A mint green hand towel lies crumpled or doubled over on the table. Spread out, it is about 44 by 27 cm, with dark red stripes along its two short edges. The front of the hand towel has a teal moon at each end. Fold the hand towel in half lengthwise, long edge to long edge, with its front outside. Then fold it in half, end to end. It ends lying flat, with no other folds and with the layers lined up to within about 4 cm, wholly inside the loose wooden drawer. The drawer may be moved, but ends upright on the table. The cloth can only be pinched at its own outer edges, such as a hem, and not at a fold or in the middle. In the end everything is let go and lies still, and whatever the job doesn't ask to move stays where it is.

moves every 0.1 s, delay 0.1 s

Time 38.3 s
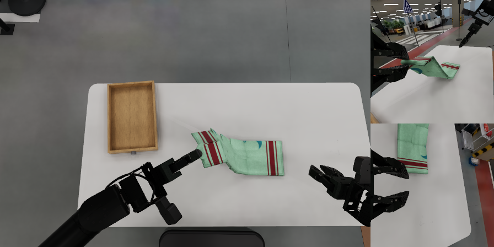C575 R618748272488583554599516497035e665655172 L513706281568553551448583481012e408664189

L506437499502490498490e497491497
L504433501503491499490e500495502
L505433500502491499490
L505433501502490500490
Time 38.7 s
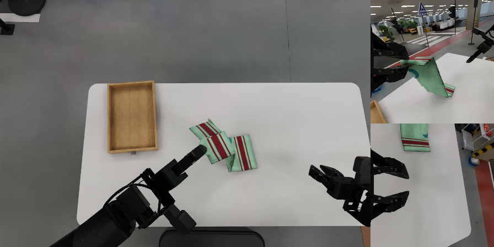C575 R618748272488583554599516497035e665655172 L513686281561553559452584474012e407661188

L506431501503491499490
L500434501503490499490
L493438501503488499490
L481445502504484499490
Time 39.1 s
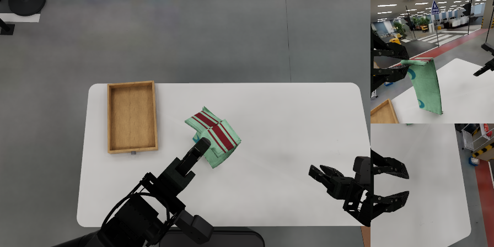C575 R618748272488583554599516497035e665655172 L512660281549554569457583465012e411661198

L470452502503481500490
L459462502502478500490
L453467503503476500490
L448476503502475500490
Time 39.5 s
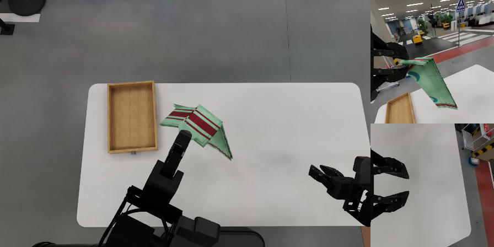C575 R618748272488583554599516497035e665655172 L498647283528553580468584456012e414656205

L447482503501474500490
L443489504501473500490
L443493504501474500490
L443496504501475500490
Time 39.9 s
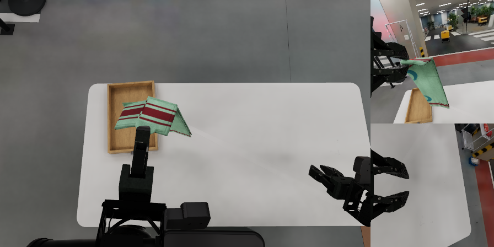C575 R618748272488583554599516497035e665655172 L474643284494553585487584447012e414644206

L436494503502473500490e499423477
L433495502502475500490e497446475
L431496502502478501490e493469474
L442497501502487501490e487498472
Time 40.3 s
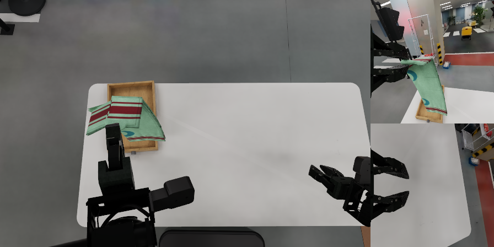C575 R618748272488583554599516497035e665655172 L453643286471552580501584446012e412630199

L461499501501496500490
L471499500
L472499501
L484498500
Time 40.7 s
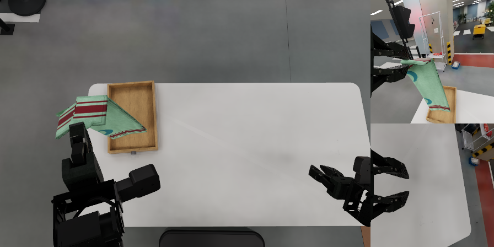C575 R618748272488583554599516497035e665655172 L439645287468552579503584446012e407634190

L495496500
L501495500
L501495500
L501495500
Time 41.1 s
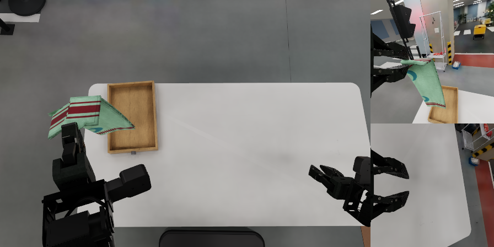C575 R618748272488583554599516497035e665655172 L438645287468552579503584446012e406636187

L500495500
L500496500
L500497500
hold
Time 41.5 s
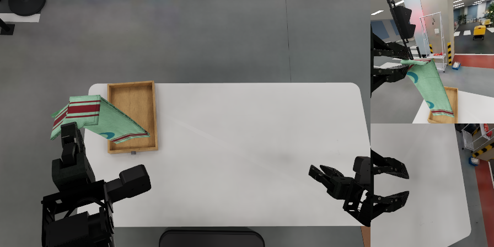C575 R618748272488583554599516497035e665655172 L438644287468552579503584446012e406636187

hold
hold
hold
hold
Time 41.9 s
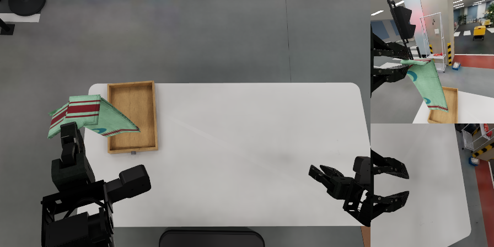C575 R618748272488583554599516497035e665655172 L438643287468551580503585447012e406636187

hold
hold
hold
hold
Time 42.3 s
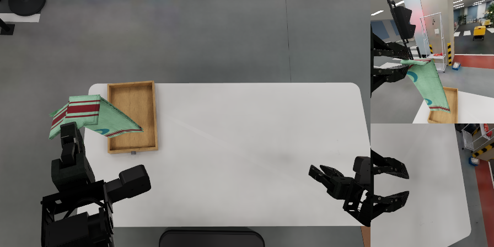C575 R618748272488583554599516497035e665655172 L438643287468551580503585447012e406636187

hold
hold
hold
hold
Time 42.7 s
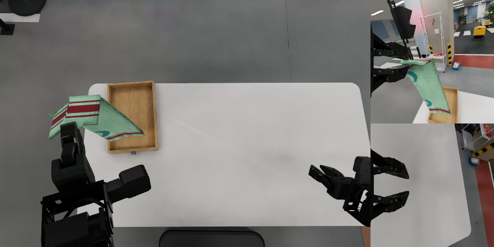C575 R618748272488583554599516497035e665655172 L438643287468551580503585447012e406636187

hold
hold
hold
hold
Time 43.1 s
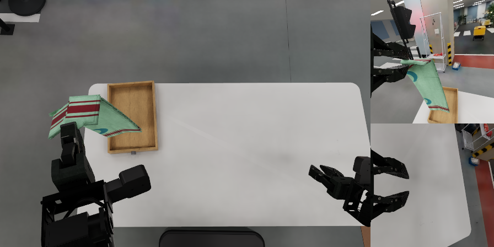C575 R618748272488583554599516497035e665655172 L438643287468551580503585447012e406636187

hold
hold
hold
hold
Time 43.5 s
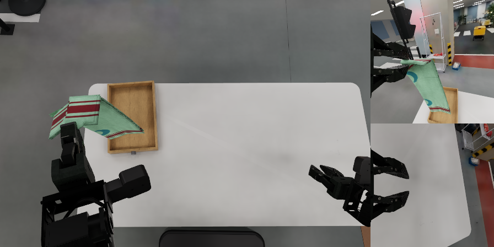C575 R618748272488583554599516497035e665655172 L438643287468551580503585447012e406636187

hold
hold
hold
hold
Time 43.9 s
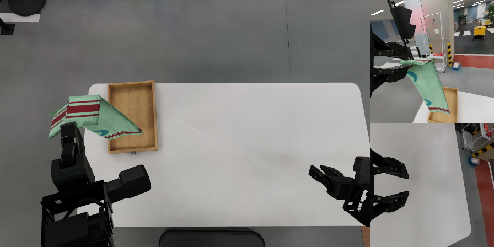C575 R618748272488583554599516497035e665655172 L438643287468551580503585447012e406636187

hold
hold
hold
hold
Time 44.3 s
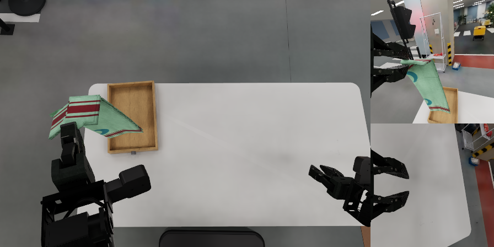C575 R618748272488583554599516497035e665655172 L438643287468551580503585447012e406636187

hold
hold
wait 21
L506513497
L512526494
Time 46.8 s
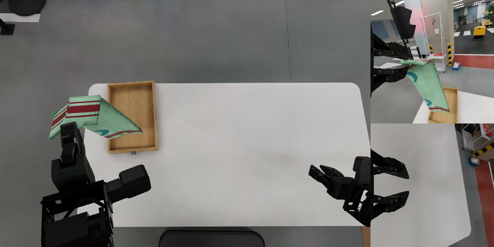C575 R618748272488583554599516497035e665655172 L438644286468551580503585447012e406636187

L513535499
L509533506
L504529514
L502527519
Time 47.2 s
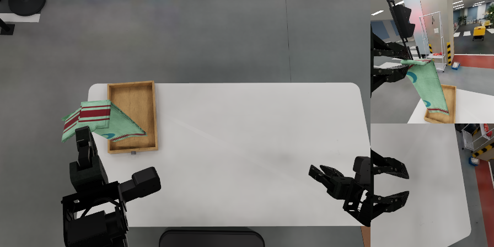C575 R618748272488583554599516497035e665655172 L442654288468551580503585447012e407637191

L500529520
L500531520
L500524512
L500524511e503517509
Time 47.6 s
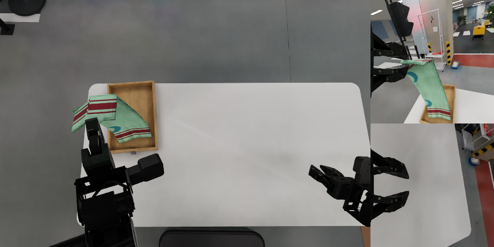C575 R618748272488583554599516497035e665655172 L442665295468551580503585447012e409640196

L501528515e504521510
L500530513
L501527516
L501527521
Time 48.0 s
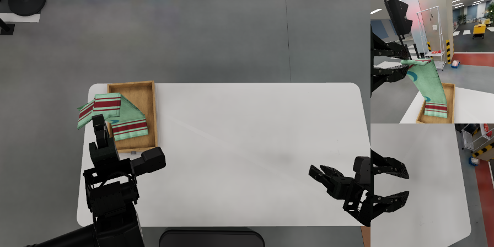C575 R618748272488583554599516497035e665655172 L442675301468551580503585447012e410646200

L501524517
L499521520
L500521526
L500519522
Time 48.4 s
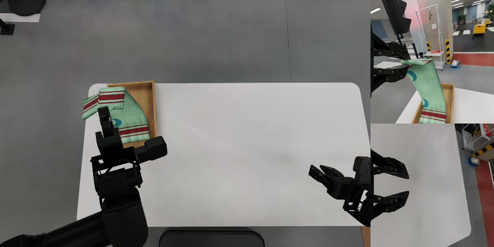C575 R618748272488583554599516497035e665655172 L443684311468551580503585447012e414652204

L500519523e509518510
L499520528e511521512
L498521522
L498519522
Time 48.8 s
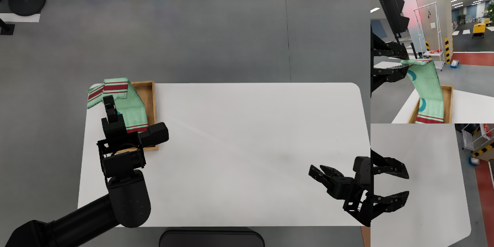C575 R618748272488583554599516497035e665655172 L443690320468551580503585447012e417658209

L500520527
L500519523
L500521521
L503524523
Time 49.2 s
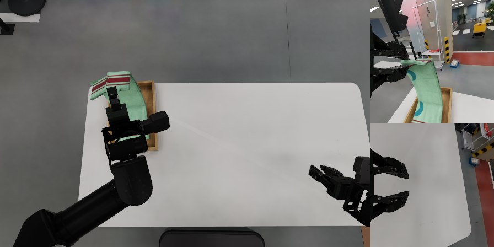C575 R618748272488583554599516497035e665655172 L443698331468551580503585447012e422662214

L504523519498500499490
L504523518
L503525522498499500490
L505525517
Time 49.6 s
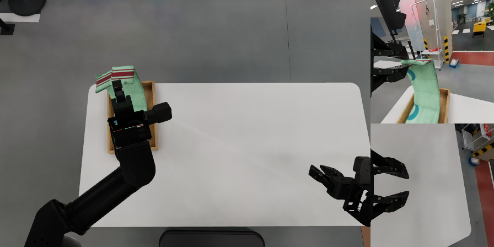C575 R618748272488583554599516497035e665655172 L445707340469553579503584446012e429666218

L503525514497499500490
L504529513496500500490
L504531501494500500490
L500529488493499500490
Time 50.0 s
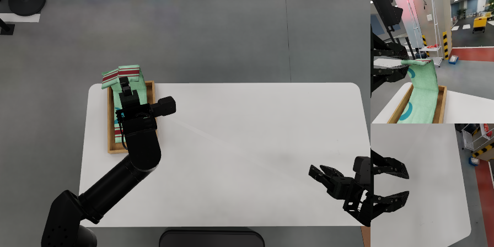C575 R618748272488583554599516497035e665655172 L447717344469556577503581442012e434670221

L500527476492499499490e494508492
L501525469492500499490e489507488
L501521470493500499490
L502521471493500500490
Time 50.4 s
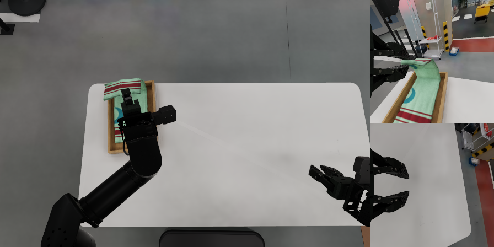C575 R618748272488583554599516497035e665655172 L447725335469563571505576435012e432672219

L503524470492501500490
L503525471492501500490
L503526473492500499490
L505530474492500499490
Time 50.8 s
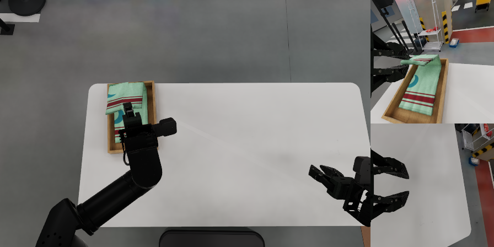C575 R618748272488583554599516497035e665655172 L448734324470571564505568427012e429673216

L504530475492500500490
L503531474492500500490
L503532475491500499490
L503532475491500499490
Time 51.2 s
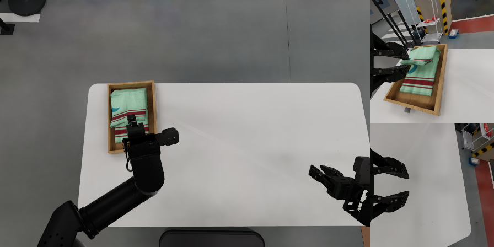C575 R618748272488583554599516497035e665655172 L449744316470576557505561421012e429674215

L502530479492500500490
L502530482492500500490
L502527485493500499490
L501521488494500499490
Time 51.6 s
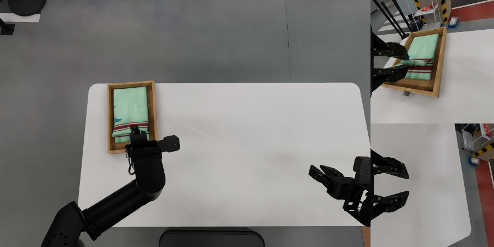C575 R618748272488583554599516497035e665655172 L450756308471583548505552414012e429677214

L500514492496500500490
L501510491
L502509488498500500490
L501508489
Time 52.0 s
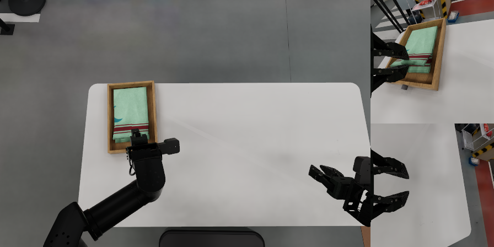C575 R618748272488583554599516497035e665655172 L450760305471584545505549413012e430678214

L500507491498500500490
L500507491
L501507491
L501507490
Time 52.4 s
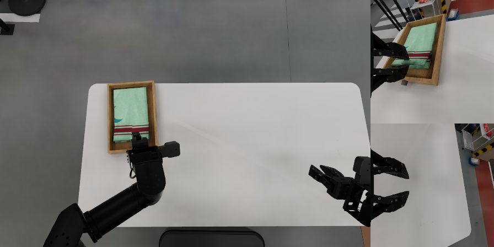C575 R618748272488583554599516497035e665655172 L450762302471585544505548412012e429678212

L500505492
L500504495
L500503497e502505498
L500502498
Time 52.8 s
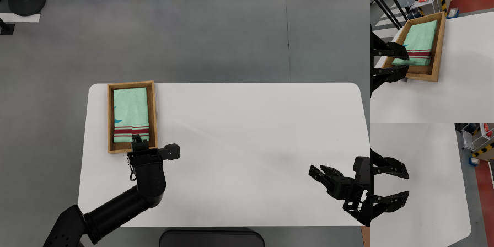C575 R618748272488583554599516497035e665655172 L450762301471585545505548412012e429679212

L501503497
L501502498
hold
hold
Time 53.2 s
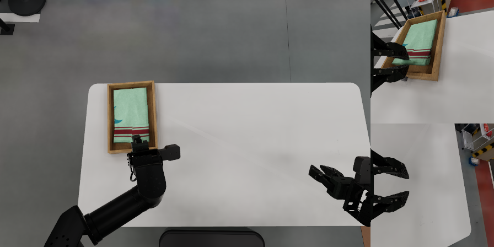C575 R618748272488583554599516497035e665655172 L450763301471585544505547412012e429680211

hold
hold
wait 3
L499500500499500500516
L500500500499500500516
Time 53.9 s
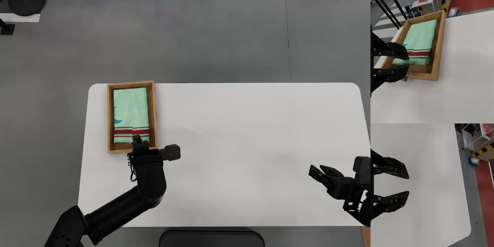C575 R618748272488583554599516497035e665655172 L450763300471585543506547412013e429680211

L500500501500500500513
L501500500500500500506
hold
hold
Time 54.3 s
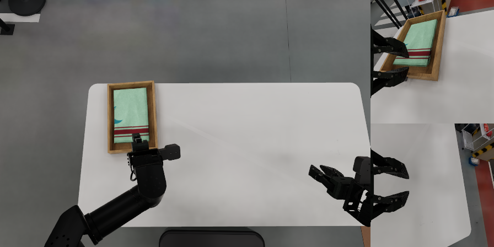C575 R618748272488583554599516497035e665655172 L450763300471585543506547412026e429680211

hold
hold
L501480489
L503459479
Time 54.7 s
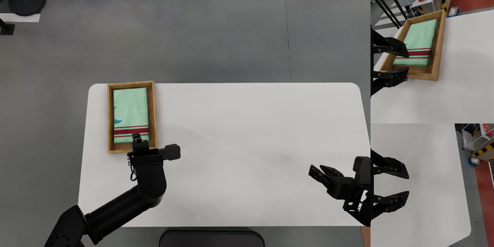C575 R618748272488583554599516497035e665655172 L450761298470586542506546411026e427678211

L506451472
L509456466
L511461459
L512462457
